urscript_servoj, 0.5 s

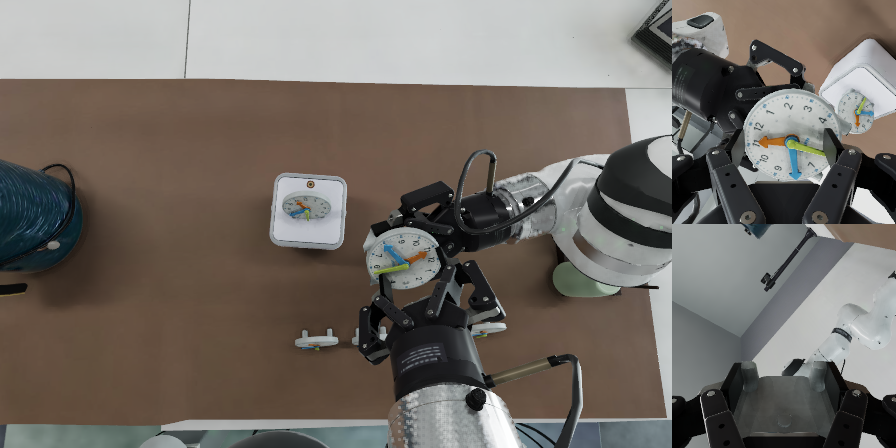R joints -1 11 9 -114 84 83 15, 488 -58 343, -30 95 2, -74 -22 -64, 69. L joints -10 1 -50 -101 40 124 72, 468 -91 376, 65 -6 -76, -41 82 -41, 73. Camera 467 7 765, 14 -1 -99, 0 -100 1
servoj([-0.0197, 0.1915, 0.1545, -1.9816, 1.4670, 1.4526, 0.2581]) # right
rq_move(54) # right
servoj([-0.1758, 0.0205, -0.8685, -1.7659, 0.6898, 2.1687, 1.2623]) # left
rq_move(42) # left

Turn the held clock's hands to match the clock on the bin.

rq_move(114) # right
servoj([-0.1791, 0.0387, -0.8804, -1.7472, 0.7360, 2.1491, 1.2639]) # left
rq_move(7) # left
